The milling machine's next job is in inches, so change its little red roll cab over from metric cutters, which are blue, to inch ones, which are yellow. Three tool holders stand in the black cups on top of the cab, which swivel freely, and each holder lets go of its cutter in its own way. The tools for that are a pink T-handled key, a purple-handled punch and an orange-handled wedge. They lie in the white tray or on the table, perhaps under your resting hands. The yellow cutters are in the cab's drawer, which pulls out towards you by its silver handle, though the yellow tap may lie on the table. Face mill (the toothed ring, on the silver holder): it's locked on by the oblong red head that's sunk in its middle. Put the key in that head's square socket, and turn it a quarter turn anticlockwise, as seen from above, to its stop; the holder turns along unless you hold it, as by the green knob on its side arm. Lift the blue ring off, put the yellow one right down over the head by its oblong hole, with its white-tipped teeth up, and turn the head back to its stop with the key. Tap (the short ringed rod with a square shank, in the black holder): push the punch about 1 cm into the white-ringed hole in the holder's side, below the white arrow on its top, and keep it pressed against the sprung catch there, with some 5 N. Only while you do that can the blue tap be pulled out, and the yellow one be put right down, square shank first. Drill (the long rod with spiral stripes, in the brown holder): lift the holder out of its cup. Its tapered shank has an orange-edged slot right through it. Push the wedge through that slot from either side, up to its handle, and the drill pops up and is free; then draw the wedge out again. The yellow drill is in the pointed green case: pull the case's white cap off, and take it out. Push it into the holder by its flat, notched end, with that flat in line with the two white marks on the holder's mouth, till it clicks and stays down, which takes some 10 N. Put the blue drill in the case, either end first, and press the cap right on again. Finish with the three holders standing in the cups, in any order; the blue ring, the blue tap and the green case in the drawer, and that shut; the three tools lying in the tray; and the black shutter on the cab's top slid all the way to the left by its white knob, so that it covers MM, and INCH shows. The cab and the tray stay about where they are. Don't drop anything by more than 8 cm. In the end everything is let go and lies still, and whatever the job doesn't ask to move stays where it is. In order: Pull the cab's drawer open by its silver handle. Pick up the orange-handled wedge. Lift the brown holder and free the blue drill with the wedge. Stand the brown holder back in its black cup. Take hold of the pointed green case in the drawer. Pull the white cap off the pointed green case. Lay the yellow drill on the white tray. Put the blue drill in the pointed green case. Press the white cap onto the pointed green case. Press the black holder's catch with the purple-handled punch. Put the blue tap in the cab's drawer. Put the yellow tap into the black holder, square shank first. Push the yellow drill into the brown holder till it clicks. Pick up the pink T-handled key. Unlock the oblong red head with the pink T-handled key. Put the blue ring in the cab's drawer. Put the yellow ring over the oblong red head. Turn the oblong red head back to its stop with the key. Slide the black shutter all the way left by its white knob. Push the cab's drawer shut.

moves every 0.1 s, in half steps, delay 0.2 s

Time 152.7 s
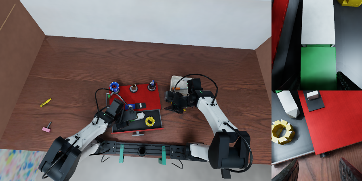C568 R551709314437576514526503597039 L495732298551585513529498404030

R578516495500524496500
R580518493498524496500
R578520493496524496500
R580518497498524496500
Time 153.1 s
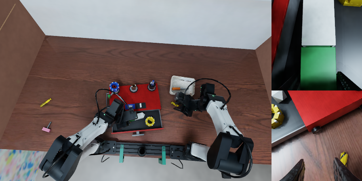C568 R565712313442578524543504590033 L495732298552584514528499404030

R580520499498524496500
R582522499496522496500
R582522499498522496500
R586516502500522494500
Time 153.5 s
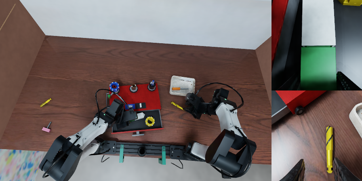C568 R579714312448579533558504582033 L495732298552585514527499404030

R589510508501522492500
R565506512501514492500
R569506514501516492500 L502500500500500500514
R581508511502522494500 L502500500500500500512
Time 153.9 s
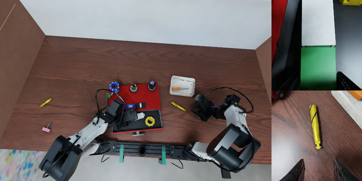C568 R591716310454580538569505572033 L495732298552585514527500404030

R595512510500528494500 L500500500500500500510
R597512508498528494500 L502496504
R597512508498530494500 L505490508504500498500
R597512506498530494500 L507484512
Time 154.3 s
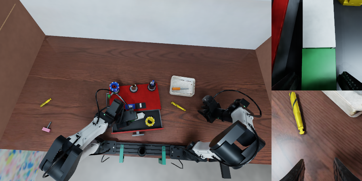C568 R603718310461581544579505562033 L495732298552584514527500404042

R597512506498532496500 L509468515508500495500
R599512508498532496500 L513452519510500493500
R597512510500532496500 L516440525514500493500
R595516508500532498500 L518426523511500491500
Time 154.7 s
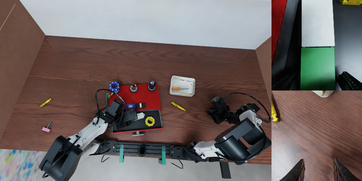C568 R617721309470582549588503548033 L495731298552585514527500404042

R595522506498534500500 L513420515508498493500
R578520505498528502500 L513428513508498493500
R561526506500522500500 L519438511508494493500
R549532509502514496500 L520450501502488494500
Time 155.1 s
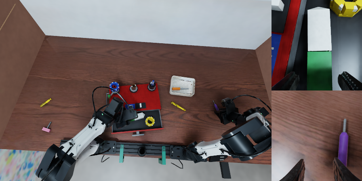C568 R630724309479582553594503533033 L496722299553583517527502404042

R537524512502510496500 L527466508504476494500
R525514508500506498500 L531476520506464494500
R516508507 L536476536509452491500
R514508507 L535478542507446491500
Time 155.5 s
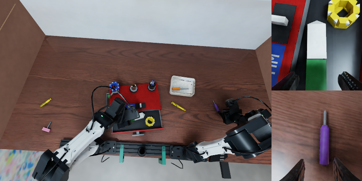C568 R636726310484582555596499529033 L500718299554581521531504405042

R514508507 L533474548509440491490
R512508507 L531470552509438489490
R512508505 L532466556513436489495
R512508505 L534456562517434485500
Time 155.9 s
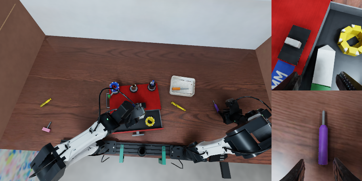C568 R636726310485582555596498529033 L507716303552578536550507414032

R510504505 L532456562519434485500
R510500505 L530456560519434485500
R508496505 L530456560521436485500
R504498504 L530454558523436482500
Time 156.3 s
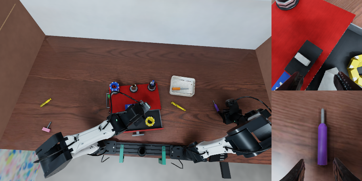C568 R637728310485582555596499527033 L513714309542573554571510431032

L530454558523436482500
L528454556523436482500
L532450556525438480500
L530450554527438480500
